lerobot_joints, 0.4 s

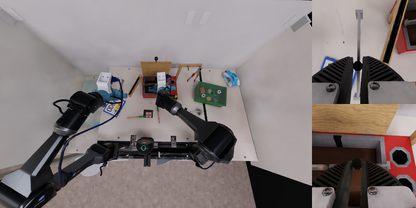R joints 41 107 -74 -54 38 75, 432 -59 106, 71 -3 -70, 5 -99 9, 12. L joints -22 75 -63 12 51 -19, 333 201 190, 55 -5 -83, -10 -100 -1, 12. Camera 115 -16 691, 28 -1 -96, 2 -100 1
{"right_j1.pos": 41.2, "right_j2.pos": 107.2, "right_j3.pos": -73.5, "right_j4.pos": -53.9, "right_j5.pos": 38.3, "right_j6.pos": 74.6, "right_grip.pos": 12, "left_j1.pos": -21.8, "left_j2.pos": 75.0, "left_j3.pos": -62.8, "left_j4.pos": 11.6, "left_j5.pos": 50.8, "left_j6.pos": -19.2, "left_grip.pos": 13}

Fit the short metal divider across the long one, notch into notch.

{"right_j1.pos": 40.0, "right_j2.pos": 107.5, "right_j3.pos": -71.1, "right_j4.pos": -54.5, "right_j5.pos": 34.2, "right_j6.pos": 77.7, "right_grip.pos": 0, "left_j1.pos": -21.8, "left_j2.pos": 75.0, "left_j3.pos": -62.8, "left_j4.pos": 11.6, "left_j5.pos": 50.8, "left_j6.pos": -19.2, "left_grip.pos": 0}
